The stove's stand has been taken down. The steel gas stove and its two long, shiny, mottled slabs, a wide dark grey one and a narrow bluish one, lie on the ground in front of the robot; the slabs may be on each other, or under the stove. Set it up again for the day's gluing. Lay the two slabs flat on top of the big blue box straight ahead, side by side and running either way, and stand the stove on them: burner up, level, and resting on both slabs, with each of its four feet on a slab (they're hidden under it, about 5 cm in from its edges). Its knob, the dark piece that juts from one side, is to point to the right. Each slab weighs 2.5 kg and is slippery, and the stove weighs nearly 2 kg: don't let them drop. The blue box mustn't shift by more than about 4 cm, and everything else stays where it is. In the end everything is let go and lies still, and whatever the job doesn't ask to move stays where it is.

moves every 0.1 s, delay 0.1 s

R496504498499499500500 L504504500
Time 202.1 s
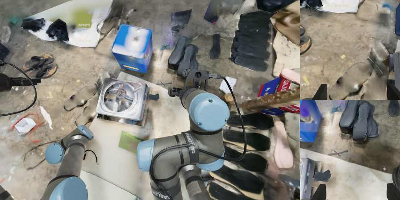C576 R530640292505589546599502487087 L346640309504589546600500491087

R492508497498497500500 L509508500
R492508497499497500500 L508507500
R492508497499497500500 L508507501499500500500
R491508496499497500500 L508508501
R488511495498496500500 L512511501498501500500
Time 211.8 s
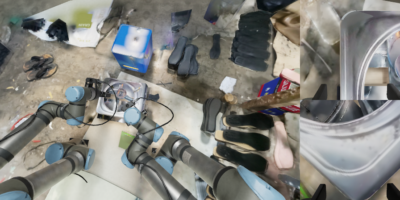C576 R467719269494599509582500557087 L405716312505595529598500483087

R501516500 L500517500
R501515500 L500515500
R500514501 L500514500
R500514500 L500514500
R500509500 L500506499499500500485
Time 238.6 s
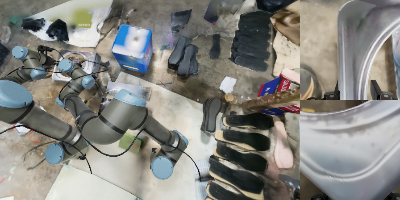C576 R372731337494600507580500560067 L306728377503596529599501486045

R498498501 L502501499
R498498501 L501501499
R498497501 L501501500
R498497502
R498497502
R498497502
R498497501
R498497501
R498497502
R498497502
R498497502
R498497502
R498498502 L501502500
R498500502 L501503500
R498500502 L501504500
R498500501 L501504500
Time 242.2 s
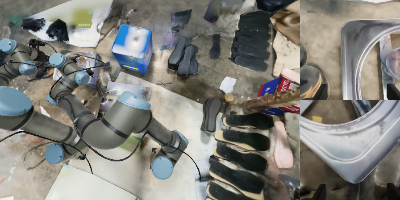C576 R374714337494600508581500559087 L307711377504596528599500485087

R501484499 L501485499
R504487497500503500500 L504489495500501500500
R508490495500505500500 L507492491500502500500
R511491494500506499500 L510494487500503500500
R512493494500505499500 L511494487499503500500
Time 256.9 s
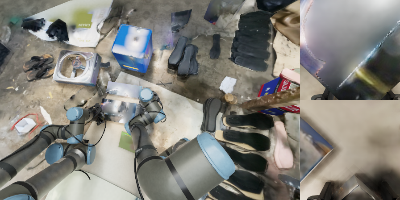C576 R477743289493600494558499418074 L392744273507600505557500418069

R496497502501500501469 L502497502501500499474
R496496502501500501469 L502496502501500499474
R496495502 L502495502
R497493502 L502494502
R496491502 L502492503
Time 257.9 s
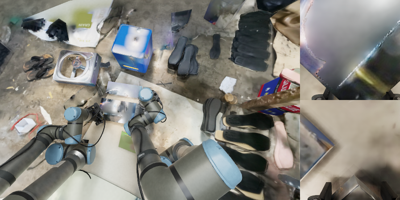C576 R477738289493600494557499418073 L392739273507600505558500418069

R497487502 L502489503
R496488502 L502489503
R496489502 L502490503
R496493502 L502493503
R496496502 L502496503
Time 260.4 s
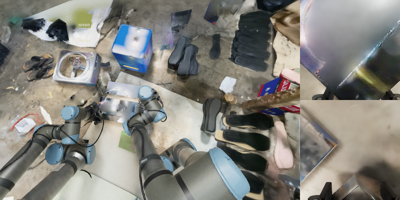C576 R477733290493600494557499418073 L392734273507600505558500418068

R497494503 L503494504
R497490505 L503491506
R497489506 L503488507
R497486507 L503486508
R497487507 L503487508
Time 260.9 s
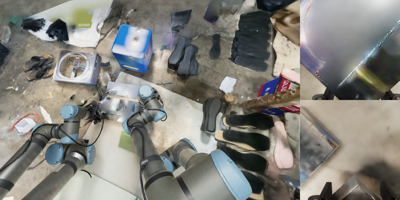C576 R478730291493600494557499418073 L392731275507600505558500418068

R497486507 L503487508
R498487506 L503487507
R498487506 L503486507
R498487506 L503487507
R497487507 L503487508
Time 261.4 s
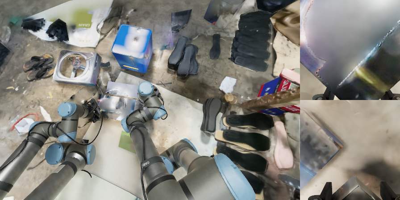C576 R478725293493600494557499418073 L393727277507600505558500418068

R497487506 L503487507
R498487506 L503487507
R498486506 L504487507
R498486507 L504487508
R498487506 L503486507
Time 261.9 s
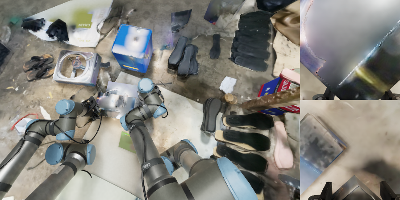C576 R479720295493600494557499418072 L393722279507600505558500418067

R497487506 L503486507
R497487506 L503486507
R498487507 L503487508
R498487507500501501490 L503487508
R498487506 L504487507501501500490
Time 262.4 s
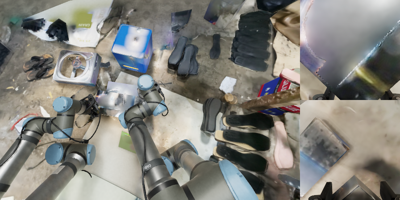C576 R479716297493600494557499418072 L393718281507600505558500418067

R498486506 L503487507
R497486506 L504487507
R497486507 L504487507
R497487507 L504487507
R497487507 L504487507
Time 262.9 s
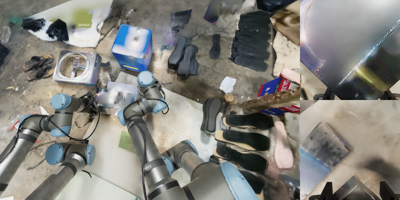C576 R480711300493600494556499417071 L394712284507600505557500418066

R497487507 L504488508
R497487507 L504488508
R498487507 L504488508
R498487507 L504487508
R498488508 L504488508
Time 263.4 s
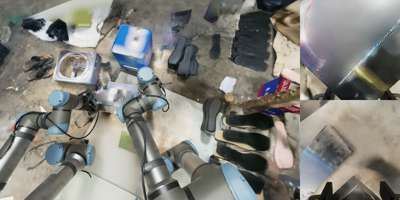C576 R480706302493600494556499417071 L394708287507600505557500418066

R497488508 L504488508
R498489508 L504488508
R498488508 L504488509
R498488508 L504488509
R498489508 L504489509
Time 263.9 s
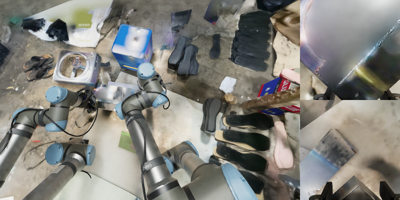C576 R481702305493600494556499417071 L395704290507600505557500418066

R498489508 L505489509500501499490
R498490509 L505489509
R498489509 L505489509
R498490509 L504489509
R498489509 L504489510
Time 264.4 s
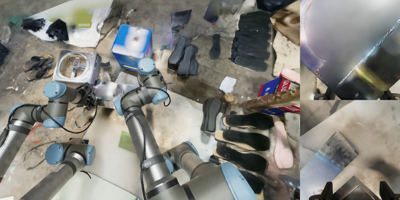C576 R481698308493600494556499417071 L395700293507600504557500417065

R498490509 L504489510
R498490509500501501490 L505489510
R499490509 L505490510
R499490509 L505490510
R498490509 L505490511
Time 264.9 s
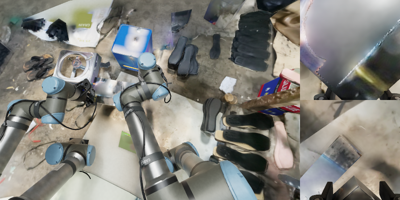C576 R482694312493600494555499417070 L396696297507600504556500417065

R498491509 L505490510
R498491510 L505490511
R498491510 L505490511
R498491510 L505490511501501499490
R498492509 L505491511
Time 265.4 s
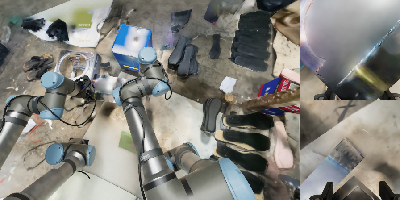C576 R483691316493600494555499417070 L397693301507600504556500417065

R498492510 L505491511
R498492510 L505491511
R498491510 L505490511
R498492510 L505491511
R498492510 L505491511
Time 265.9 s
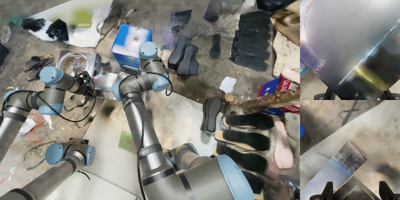C576 R484688320493600494555499417070 L397690306507600504556500417065

R498492510 L505492511
R499492510501500501490 L505491511
R499492510 L505491511501501499490
R498492510 L505491511
R498492511 L505492511
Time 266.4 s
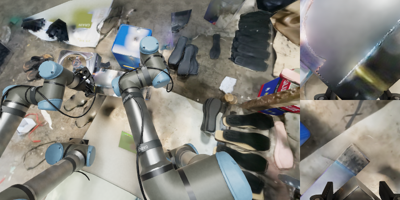C576 R485686324493600494555499417070 L398688310507600505556500417064

R499492511 L505491511
R499492510 L505491511
R499492510500501501490 L505491511
R498494508 L505493509
R498495507 L504493508
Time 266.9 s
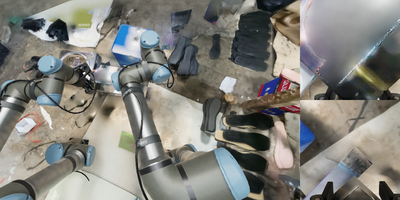C576 R486683328493600494554499416069 L399685314507600505555500417064

R497496505 L504495506
R497495505 L504494506
R497496504 L504495504
R497496504 L504495504
R497496504 L504496504
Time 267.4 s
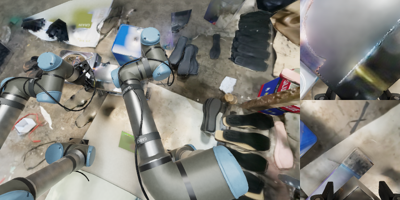C576 R486682330493600494554499416069 L399684316507600505555500417064

R497496504 L504496504
R497497503 L504496504
R497497503 L504495504
R497497503 L504495504500501499490
R496496503 L504495504
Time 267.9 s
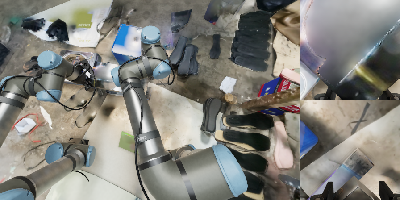C576 R486682331493600494554499416069 L399683317507600504555500417064

R496496503 L504496503
R496496504 L504496503
R496497504 L504496504
R496497503 L504496503
R496497503 L504496503
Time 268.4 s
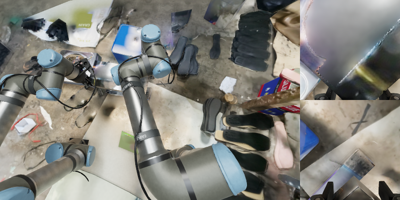C576 R487681332493600494554499416069 L400683318507600504555500416063

R497496503 L504496503
R497497503 L504496503
R496497501 L504497502
R496498501 L503497501
R496498501 L503497501
R496498501 L503497501
R496498501 L504497501
R496498501 L504497501
R496498501 L503497501
R496498501 L503497501
R496498501 L503497501
R496498501 L504497501
R496498501 L504497501
R496498501 L503497501
R496498501 L503497501
R496497502 L504496502
R496497503 L504496503
R497496504 L504495505
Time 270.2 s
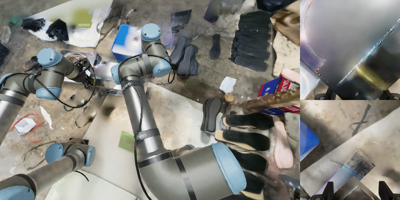C576 R487681333493600494554499416069 L400682319507600504555500416063

R497496505 L504495506
R498495507 L505494507
R498495508 L505494508
R498494509 L505493510
R498493510 L505493511
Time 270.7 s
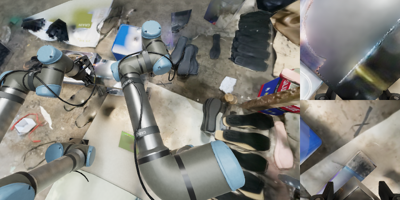C576 R487679335493600494554499416068 L400681322507600504555500416063

R498493510 L505492512501501499490
R499494511 L506493511
R499494510 L506493511
R499494511 L506493511
R498494511500501501490 L505493512
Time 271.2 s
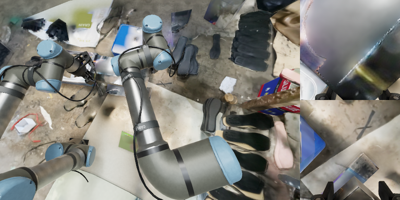C576 R488677340493600494554499416068 L401679327507600504554500416063

R498494511 L505493512
R498494511 L506493512
R498494511 L506493512
R498495511 L506494512501501499490
R498495511 L506494512
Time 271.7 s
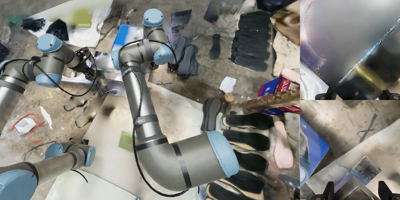C576 R489676344493600494553499415068 L402678331507600504554500416063

R498495511 L506494512
R498495511 L506494512
R498496511 L506494512
R499496511 L506494512
R499496511 L506494512
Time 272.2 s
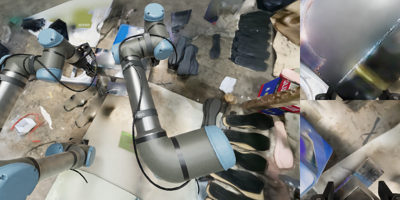C576 R490674349493600494553499415067 L403676337507600504554500416063

R498496511 L506495512500501499490
R498496511 L506495512
R498496511501501501490 L506495512
R499496511 L506496512
R499496512 L506496512
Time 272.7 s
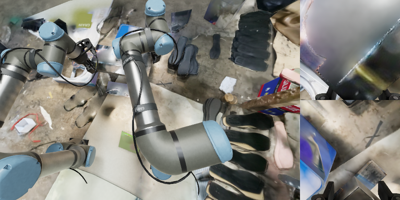C576 R491673353493600494553499415067 L404675341507600504554500416062

R498496513 L506496512501501498490
R498497512 L506496512
R498497511 L506496512
R499497511 L507496513
R499498511 L507496512
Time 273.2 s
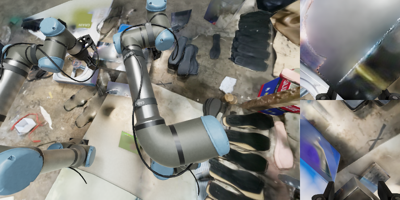C576 R492673358492600495552499415066 L404675347507600504553500415061

R499498512 L507496512
R498498511 L506496512
R498498511 L506496512501501499490
R498498511 L506497512
R499498512 L507497512
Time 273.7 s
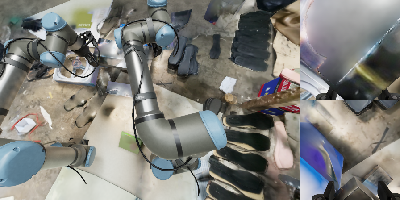C576 R493673363492600495552499415066 L405675352507600504553500415061

R499498512 L507497512
R499499511 L507497512
R498499511500501501490 L506497512
R498499511 L506497512
R498498511 L506497512500501499490
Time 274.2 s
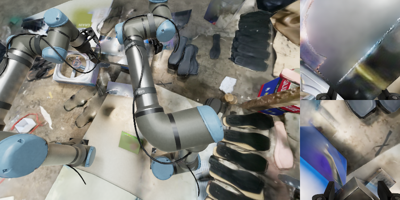C576 R494673368492600495551499414065 L406675357507600504553500415061

R498499511 L506498512
R498499511 L507498512
R498499512 L507498512
R498498512 L507497512
R498498512 L506497511501501499490
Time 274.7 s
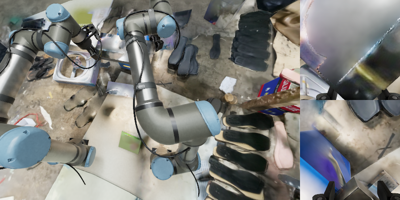C576 R495673373492600494551499414065 L407675362507600504552499415061

R498498511 L506498511
R498499511 L506498512
R498499511 L507497513
R498499511 L507497512
R498499511 L507497512
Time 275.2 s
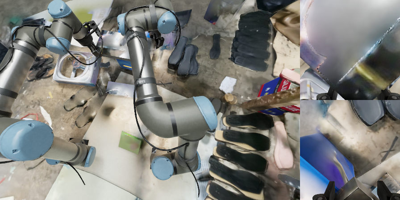C576 R497673378492600495551499414065 L408675367507600504552500414060

R498499511 L506498512
R498499511 L507497512
R498499511500501501490 L507498512501501499490
R498499511 L507497512
R498499511 L506498512
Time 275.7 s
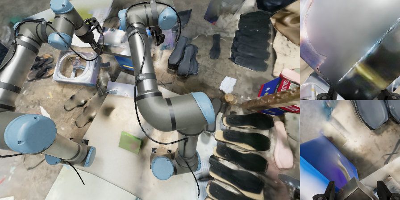C576 R498673382492600494551499414064 L409676372508600504552500414060

R498499511 L507497512
R498499511 L507497511
R498499511 L507497511500502499490
R497499512 L506497511
R498500511 L507499512
